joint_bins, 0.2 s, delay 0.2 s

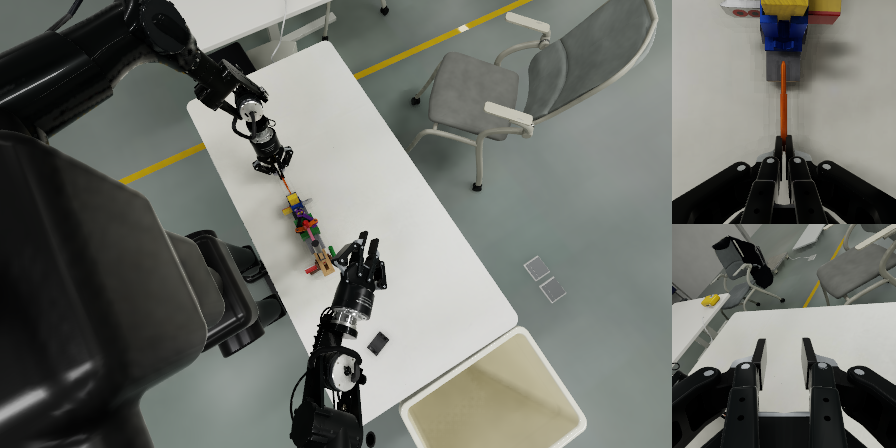R joints 41 -44 2 98 96 24 0, 389 -84 273, 66 69 -29, 48 -69 -54, 31. L joints -65 26 41 -60 -47 -11 26, 285 259 37, -1 -34 -94, -100 0 1, 6. Camera 280 -142 846, 11 21 -97, 89 -46 0

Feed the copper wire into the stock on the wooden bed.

128 128 128 128 128 128 128 92 127 128 128 127 127 129 128 0
